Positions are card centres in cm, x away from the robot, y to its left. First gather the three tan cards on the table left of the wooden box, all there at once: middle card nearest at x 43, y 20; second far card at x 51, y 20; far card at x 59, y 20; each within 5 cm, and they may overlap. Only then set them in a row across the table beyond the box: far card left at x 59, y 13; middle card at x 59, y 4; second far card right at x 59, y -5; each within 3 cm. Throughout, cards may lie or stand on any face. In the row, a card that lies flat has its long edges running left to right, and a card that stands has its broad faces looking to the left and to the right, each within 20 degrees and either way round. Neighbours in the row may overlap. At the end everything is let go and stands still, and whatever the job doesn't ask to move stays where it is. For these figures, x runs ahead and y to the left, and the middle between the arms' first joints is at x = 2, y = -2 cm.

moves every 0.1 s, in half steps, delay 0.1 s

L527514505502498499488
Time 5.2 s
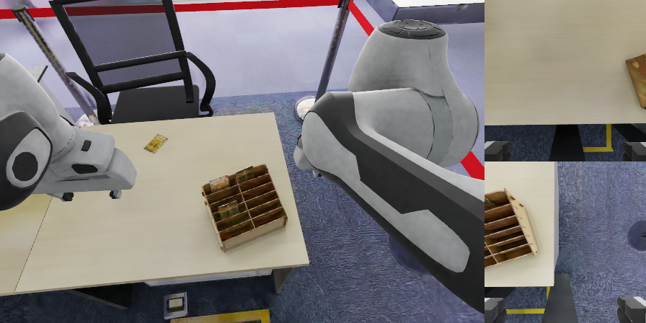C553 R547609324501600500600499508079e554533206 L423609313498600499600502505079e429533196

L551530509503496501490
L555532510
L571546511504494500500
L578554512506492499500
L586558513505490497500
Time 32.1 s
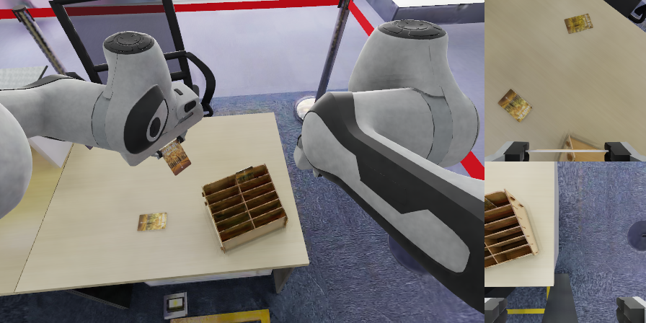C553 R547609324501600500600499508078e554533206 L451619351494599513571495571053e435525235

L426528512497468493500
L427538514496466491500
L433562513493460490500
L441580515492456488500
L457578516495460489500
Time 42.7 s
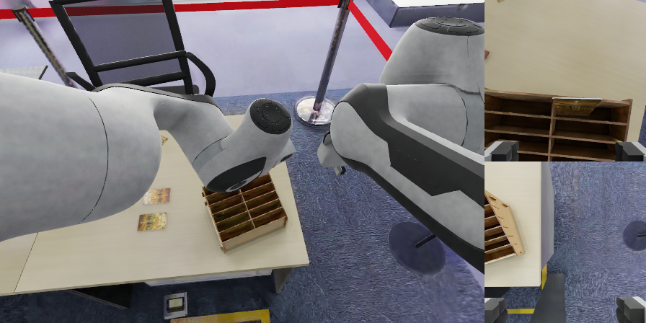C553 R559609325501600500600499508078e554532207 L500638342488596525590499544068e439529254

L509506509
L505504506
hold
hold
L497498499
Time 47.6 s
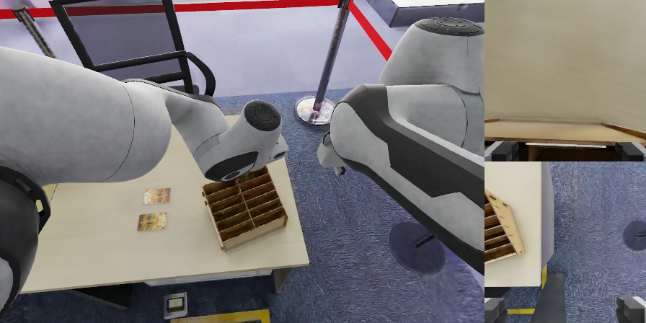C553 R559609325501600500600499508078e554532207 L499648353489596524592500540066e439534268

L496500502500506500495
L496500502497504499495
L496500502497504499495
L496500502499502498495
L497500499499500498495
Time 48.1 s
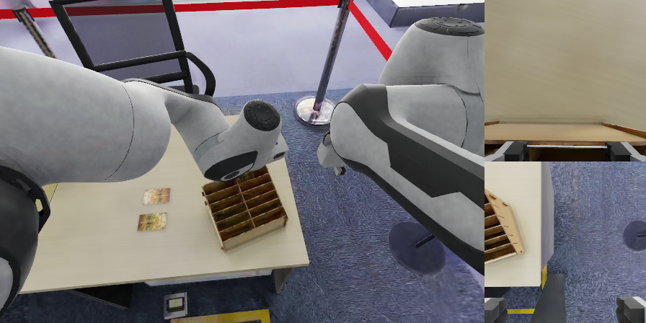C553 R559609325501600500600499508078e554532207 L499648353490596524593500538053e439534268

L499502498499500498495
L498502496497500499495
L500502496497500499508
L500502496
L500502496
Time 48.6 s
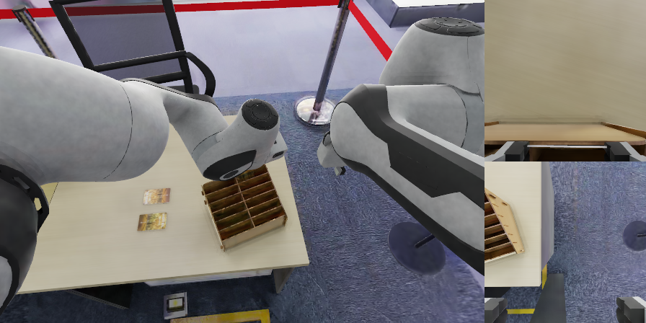C553 R559609325501600500600499508078e554532207 L498648353490596524593500538053e439534268

L502502495
L502502495
L502502495
L500502496
hold
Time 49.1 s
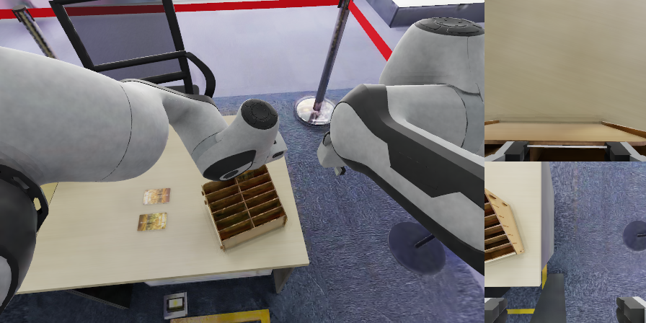C553 R559609325501600500600499508078e554532207 L498648353490597524593500538053e439534267

hold
L500478500
L500458500
L497430504
L494408505
L488380508502492504500
L487360510502484504500
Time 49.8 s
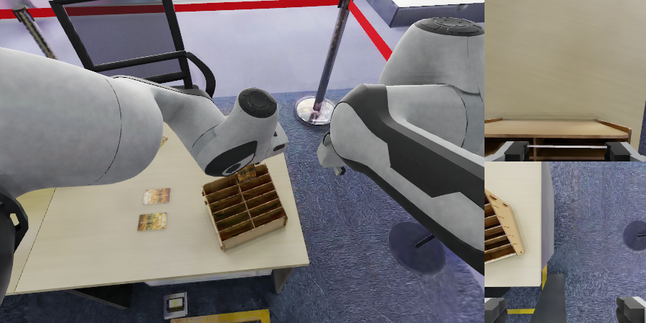C553 R559609325501600500600499508078e554532207 L499639353493597522592498538053e438532262

L462378518499476503500
L439406524497472499500
L420434531496470497500
L409464536495470498500
L404480536495472498500
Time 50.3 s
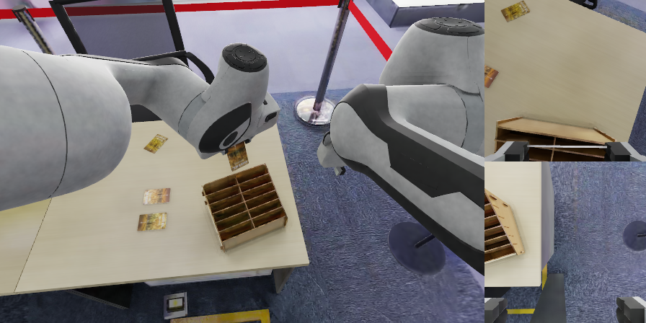C553 R559609325501600500600499508078e554532207 L491623356491597521586497551053e437528252

L404488536495474498500
L426490526495480498500
L425490524496480497500
L422490523496478497500
L413490525496476497500
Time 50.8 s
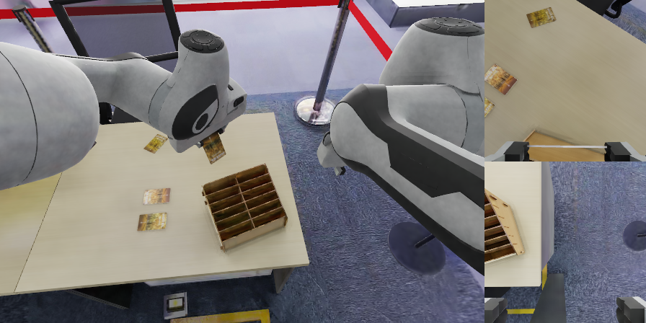C553 R559609325501600500600499508078e554532207 L475622362492598517577495564053e434528252

L426490521496480500500
L423490520496480500500
L422488523495478498500
L415488526495476498500
L428488525495480498500
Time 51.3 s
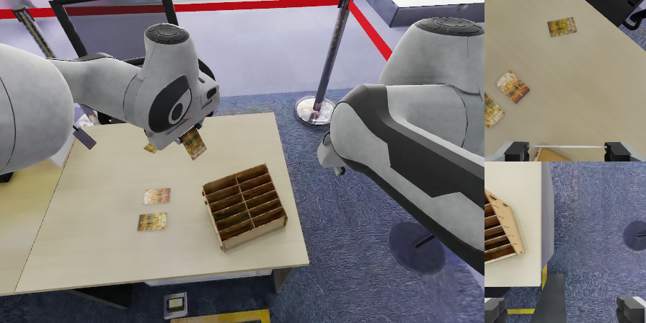C553 R559609325501600500600499508078e554532207 L459623366492599514566495575053e432528253

L427490528495480498500
L424494531494478496500
L418496536494474496500
L432498534494478496500
L435518537493474494500
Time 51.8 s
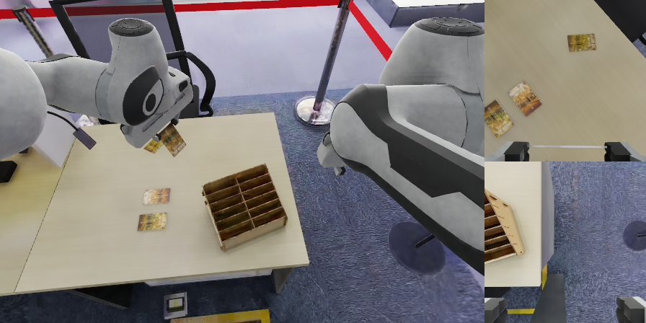C553 R559609325501600500600499508078e554532207 L444622370493599512555494583053e429528255

L440538537493470494500
L436552539492464493500
L449570537492460493500
L461582538494456492500
L475580536497460493500
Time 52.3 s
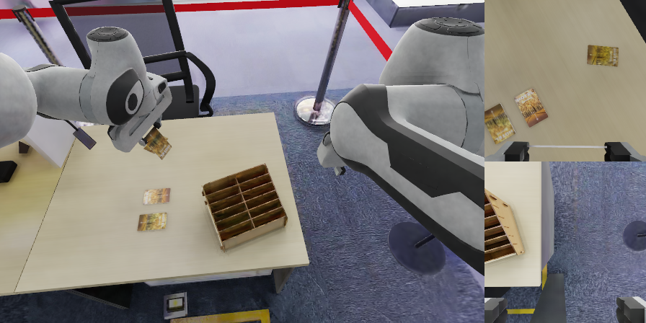C553 R559609325501600500600499508078e554532207 L433632372495600506537496593053e426530261

L488586532497462493500
L496588529497462493500
L499594527497460493500
L499572527497470495500
L500576524497466495500
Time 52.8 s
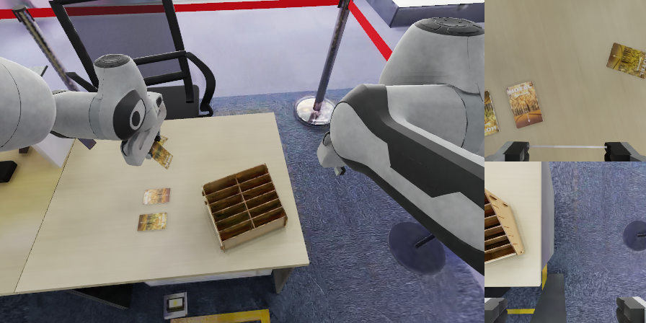C553 R559609325501600500600499508078e554532207 L431648373500600502517498599053e423535271

L500580524497458495500
L503566525497464495500
L503574525496470497500
L503580525497474499500
L488576526500480500500
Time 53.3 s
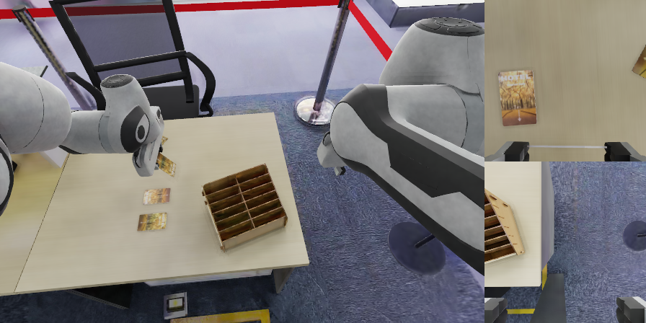C553 R559609325501600500600499508078e554532207 L431660373504600500498500600053e421539278

L473574523500488500500
L457566522501492502500
L450558521
L462542522
L467544520
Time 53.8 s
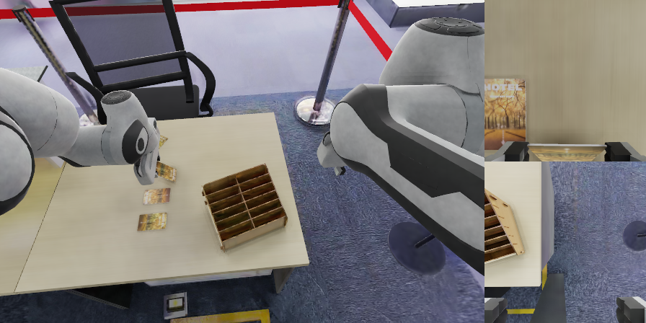C553 R559609325501600500600499508078e554532207 L426670373504600500492501600053e420543283

L470546521
L472548520
L476542520
L480542518
L482538519
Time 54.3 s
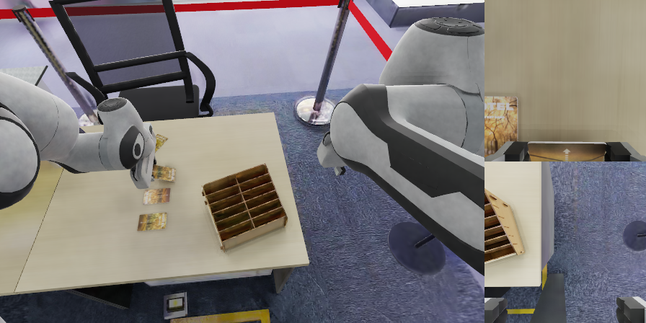C553 R559609325501600500600499508078e554532207 L422675373504600500492500600053e418546286

L484538518
L484538518
L484538518
L484538518
L487534519
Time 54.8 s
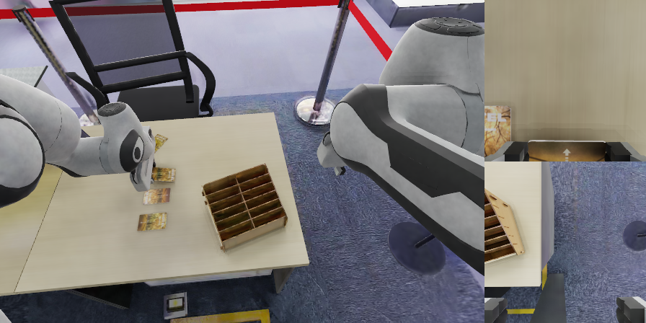C553 R559609325501600500600499508078e554532207 L420679372505600500491501600053e417548288

L489530518
L490524520
L491520519
L491518519
L491516518501502502514
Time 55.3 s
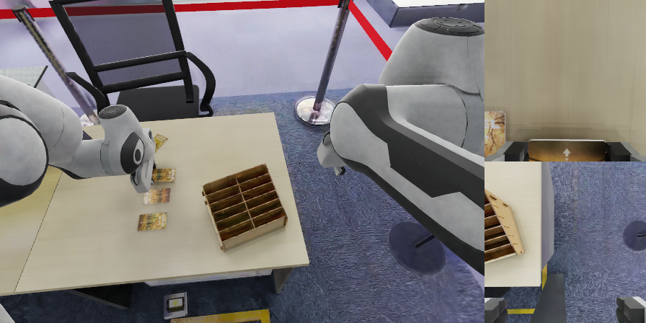C553 R559609325501600500600499508078e554532207 L420680373505600500491501600053e417549289

L491516518501502502514
L492514517499502503509
L495510513
L497504508
hold
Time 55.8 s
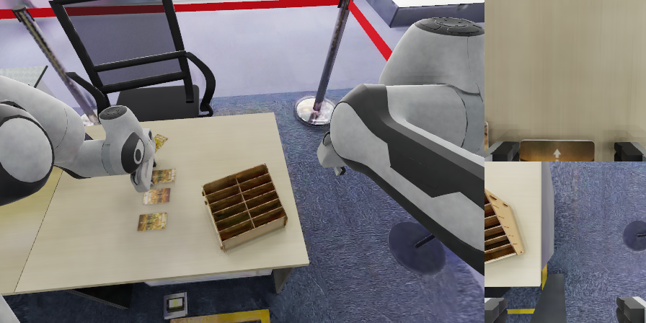C553 R559609325501600500600499508078e554532207 L418683375505600500492501600067e416551291

L502494499
L503494496
L502494495
L500494496
L499494494
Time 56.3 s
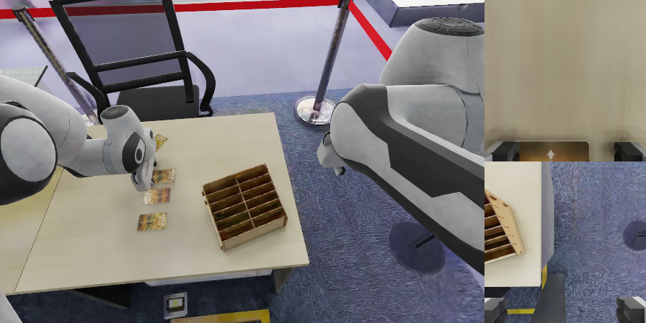C553 R559609325501600500600499508078e554532207 L419683375504600500493500600067e417552292

L499494494
L500494496
L500494496
L501494497
L501496497
hold
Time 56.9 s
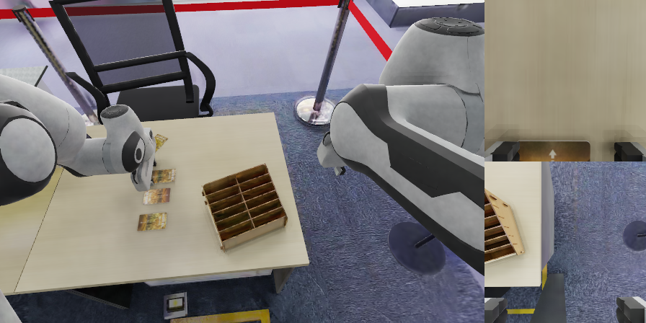C553 R559609325501600500600499508078e554532207 L419682375504600499492501600067e417551291

hold
hold
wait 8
L505476496503500501505
L510452493503500501505
L526424481
